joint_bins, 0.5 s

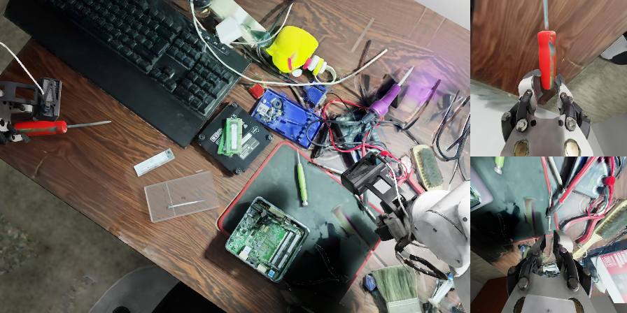R joints -14 -52 1 -84 -23 -21 66, 445 -150 54, 5 17 -98, 95 -32 0, 14. L joints 59 6 -21 -102 42 -31 -23, 228 496 42, 8 -12 -99, -82 -57 1, 25. Camera 221 20 894, 20 13 -97, 54 -84 0

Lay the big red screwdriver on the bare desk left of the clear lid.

128 128 128 128 128 128 128 30 129 127 129 129 129 129 129 0
